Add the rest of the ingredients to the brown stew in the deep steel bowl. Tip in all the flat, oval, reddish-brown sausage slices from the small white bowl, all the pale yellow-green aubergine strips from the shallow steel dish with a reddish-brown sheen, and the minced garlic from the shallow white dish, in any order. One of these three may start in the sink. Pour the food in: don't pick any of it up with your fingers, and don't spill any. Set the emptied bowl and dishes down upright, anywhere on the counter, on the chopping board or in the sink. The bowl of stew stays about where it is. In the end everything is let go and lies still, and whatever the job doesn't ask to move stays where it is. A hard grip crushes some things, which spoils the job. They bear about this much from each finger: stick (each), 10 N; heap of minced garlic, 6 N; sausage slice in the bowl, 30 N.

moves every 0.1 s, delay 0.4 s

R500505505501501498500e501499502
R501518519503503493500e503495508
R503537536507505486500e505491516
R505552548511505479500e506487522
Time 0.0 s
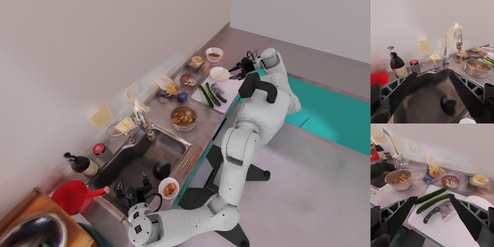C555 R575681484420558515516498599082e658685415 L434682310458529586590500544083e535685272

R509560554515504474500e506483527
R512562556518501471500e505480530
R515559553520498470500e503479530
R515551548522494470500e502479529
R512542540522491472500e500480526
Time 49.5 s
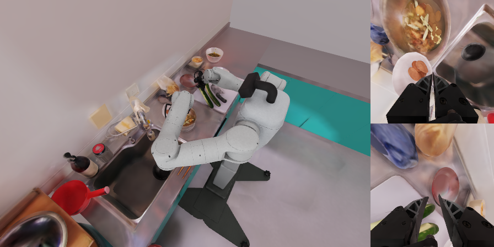C555 R519727513462578550485442580030e617692451 L473708411464590526493525403003e480641317

L504499508500512516498
L505499507501512516498
L507500506501512515498
L507500506502512514498
L507499505503512515498e501490510
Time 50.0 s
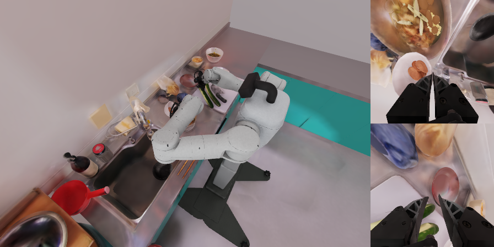C555 R519727513462578550485442580030e617692451 L473709416446577535467518407003e479636323

L508499504503511515498e501490511
L508498504503512515498
L508499503504512514498
L507501501504511514498
L508501501505511514498
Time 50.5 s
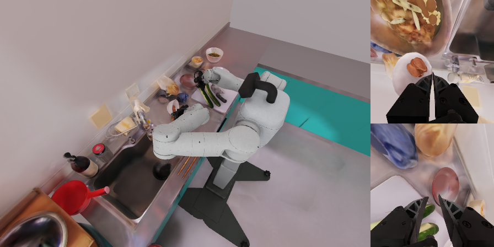C555 R519727513462578550485442580030e617692451 L475707419435557550445511417003e479634327

L509502500506511513498
L507503498506511513498
L506504497506511513498
L506505497507510512498
L506505496507510512498e500528481
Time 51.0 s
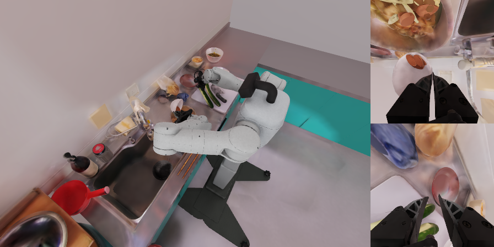C555 R519727513462578550485442580030e617692451 L479705421435532569427501431003e480635330

L505506496506509509498e501529474
L500508493505505506498
L501504496503503503498
L501504497e502511484
L503500498497501497498e501503481
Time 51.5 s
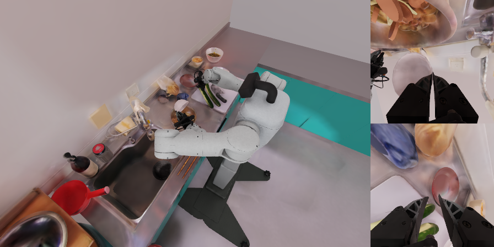C555 R519727513462578550485442580030e617692451 L483704422447506585415491448003e480642327

L504499497494499493498
L508494500491500490498
L511491502489501488498
L510487501489500487498
L511486502490500487498
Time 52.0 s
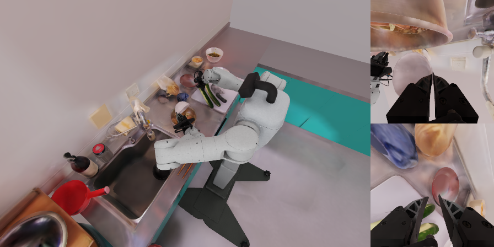C555 R519727513462578550485442580030e617692451 L484706420450506587413491451003e480646319

L511486502490500487498
L511487502489500487498
L511486503489501487498
L510486503490501487498e504484489
L509486503490500487498e504486492
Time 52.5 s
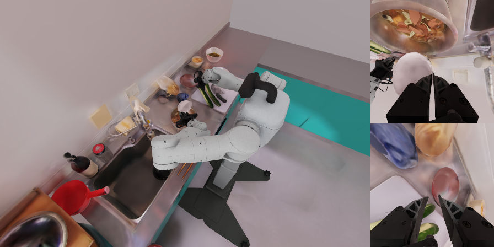C555 R519727513462578550485442580030e617692451 L489704420455537582412501452003e480634315

L510487503489499487498
L510487503489500487498
L511487504490501487498
L509488504490500487498
L510489504489500487498
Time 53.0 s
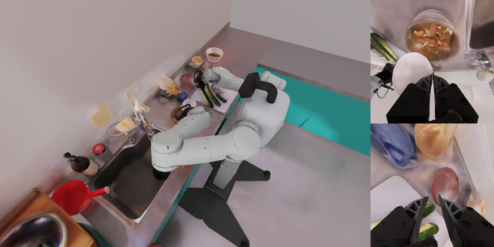C555 R519727513462578550485442580030e617692451 L496701420469565569414512450003e481624312

L510489504489500487498
L510490504488500487498
L508491503489500488498
L507492503491500490498
L505495502494500494498
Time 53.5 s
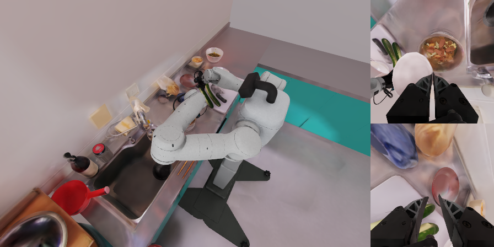C555 R519727513462578550485442580030e617692451 L502696419489585552419522446003e483617315

L503497502497500496498
L502499501
hold
hold
hold
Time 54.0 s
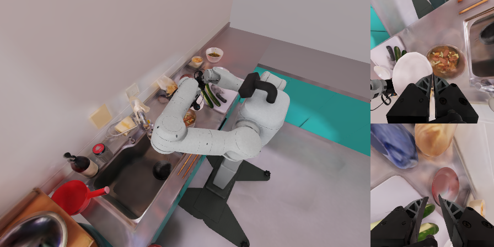C555 R519727513462578550485442580030e617692451 L507693420505593537423527442003e483613322

hold
L507507501499498497498e499502504
L523522504498493488498e497509512
L543540506495486478498e495519522
L555554506492480472498e494527530
L559561505489476472498e496534534
L555563500487474475498e498537534
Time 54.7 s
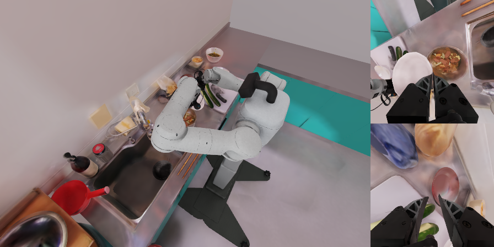C555 R519727513462578550485442580030e617692451 L509694421509593536427531439003e483615324

L550558496486476480498e501536530
L538549491487482487498e503531524
L525531493492489492498e502520515
L511513496496496497498e501509506
L503503499
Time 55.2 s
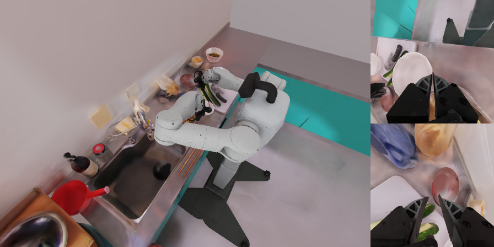C555 R520727513462578550485442580030e617692451 L535721424536588532477541412003e482627338

hold
hold
hold
L501509500500499500498
L500516500500498500498
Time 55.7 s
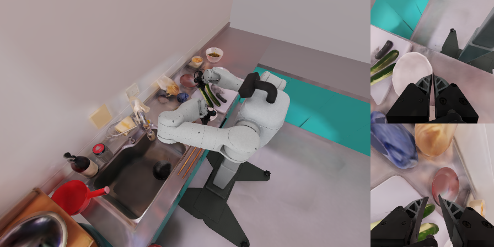C555 R520727513462578550485442580030e617692451 L543731422539588528493533406003e482635344

L500515499
L501510499
L501506500
L500505499
L500502500500500500520
L500501500500500500520
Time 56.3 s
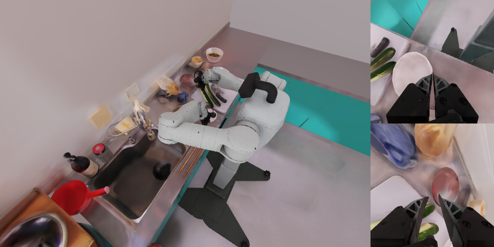C555 R520727513462578550485442580030e617692451 L543736422539588528495533406003e483638344

L500501500500500500514
hold
hold
hold
hold
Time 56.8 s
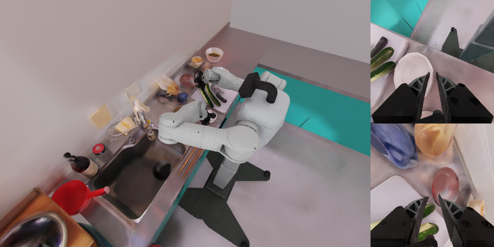C555 R520727513462578550485442580030e617692451 L543737422539588528495533406021e483639345

L498495498
L495489496
L493486495500500500505
L492485496501500500505
L489476493500499500505
L485468490
L481462490
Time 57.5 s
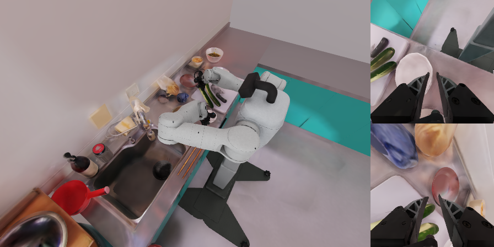C555 R520727513462578550485442580030e617692451 L542735421539588528494533406023e482637343

L480461489
L484468492
L488476494
L494487496
L497495499
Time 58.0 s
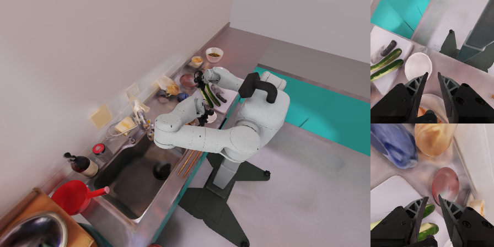C555 R520727513462578550485442580030e617692451 L536721416540588527495532405029e481629334

hold
hold
hold
hold
hold
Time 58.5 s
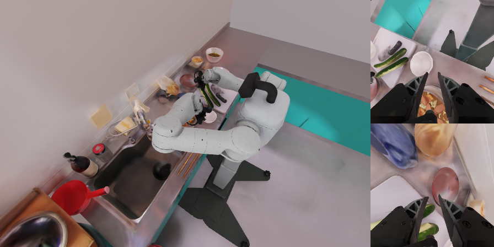C555 R520727513462578550485442580030e617692451 L532714414539588528495533406029e481624328

hold
hold
hold
hold
hold
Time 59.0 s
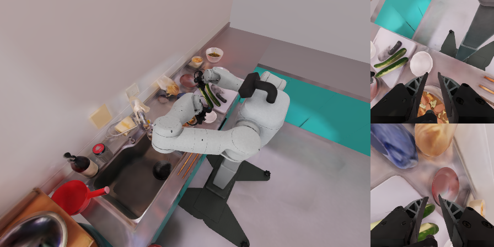C555 R520727513462578550485442580030e617692451 L532713414539588528495533406029e481624328

hold
hold
hold
hold
hold
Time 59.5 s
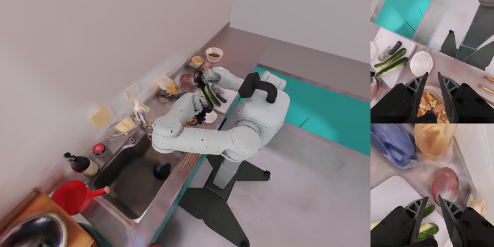C555 R520727513462578550485442580030e617692451 L532713414539588528495533406029e481624328

done
